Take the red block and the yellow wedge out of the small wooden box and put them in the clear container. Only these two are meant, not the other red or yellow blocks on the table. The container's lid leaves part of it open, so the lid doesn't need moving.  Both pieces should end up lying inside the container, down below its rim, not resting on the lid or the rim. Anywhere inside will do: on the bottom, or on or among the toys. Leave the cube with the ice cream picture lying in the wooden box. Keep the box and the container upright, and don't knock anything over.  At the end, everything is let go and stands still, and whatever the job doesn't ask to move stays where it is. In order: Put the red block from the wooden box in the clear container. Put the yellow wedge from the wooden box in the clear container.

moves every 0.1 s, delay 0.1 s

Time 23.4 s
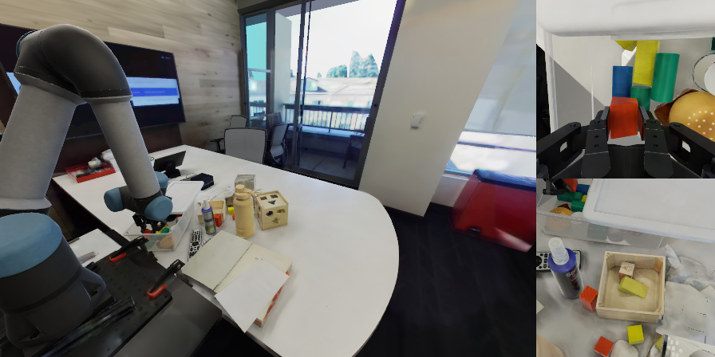C526 R368643411460592505592539505029

R500499500500500500513
R500499500500500500513
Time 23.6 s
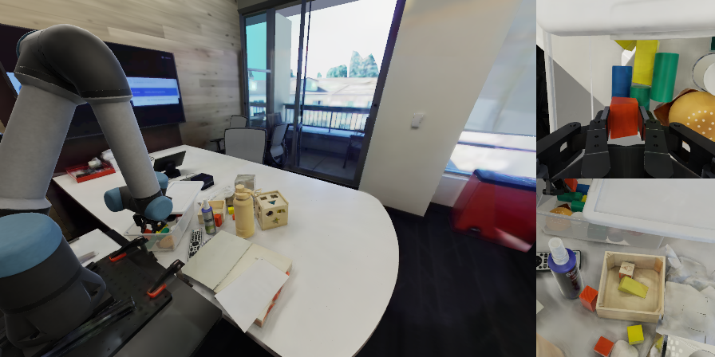C526 R368643411460592505592539505029

R500499500500500500513
R500499500500500500513
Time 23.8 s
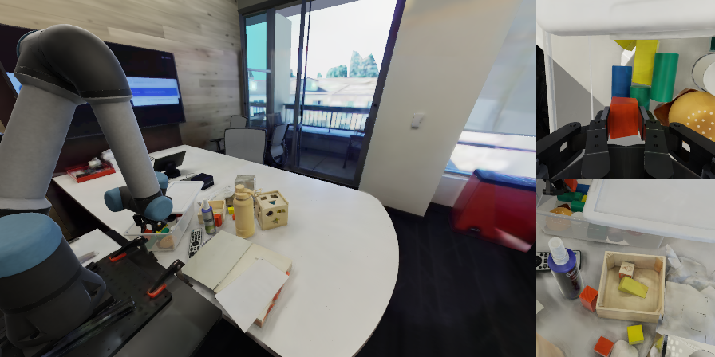C526 R369643411460592505592539505035

hold
hold
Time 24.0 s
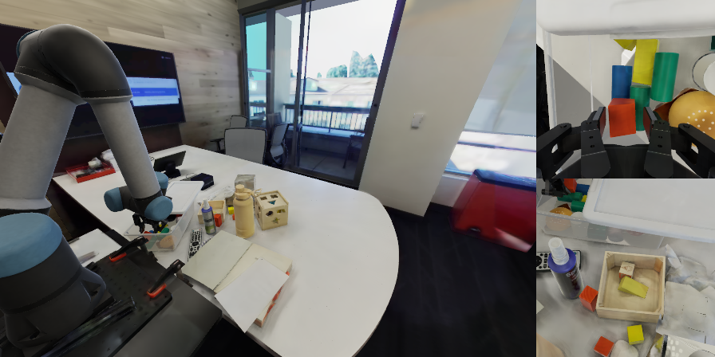C526 R368643411460592504592539505042

hold
hold
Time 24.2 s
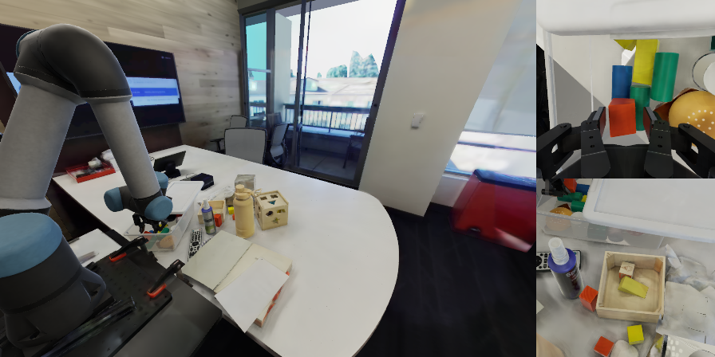C526 R369643411460592505592539505042

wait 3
R500483500
R500466500
R502443502
